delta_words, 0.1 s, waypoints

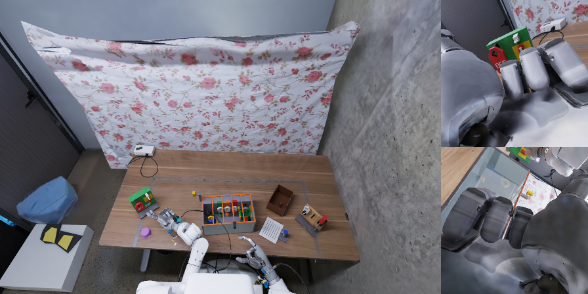R 72 1180 342, -99 1 16, -16 -13 -98, 91, tips -66 -111 234, -62 -218 233, -22 -137 133, -3 -139 130, 16 -145 125. L -393 1142 538, -63 -49 60, -14 83 54, 90, tips -88 113 220, -90 220 218, -35 144 124, -15 144 123, 4 153 118. Camera 1332, -1 76 65, 100 2 0

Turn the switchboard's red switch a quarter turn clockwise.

R right 0 tipaway 0 open 2t500500500i500501500m500500500 L right 4 down 1 near 3 tipaway 0 open 3t500500500i500499500m500500500
